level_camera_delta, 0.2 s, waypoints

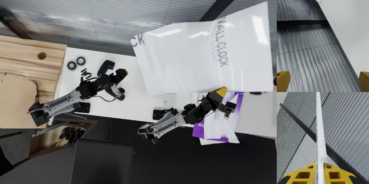R 420 818 89, 27 -80 53, 60 57 56, 5. L 0 1167 195, 77 50 39, -41 86 -30, 84. Camera 1390, 8 99 9, 100 -8 0

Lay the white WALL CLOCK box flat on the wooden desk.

R448472511505485493495 L498477506515505487500
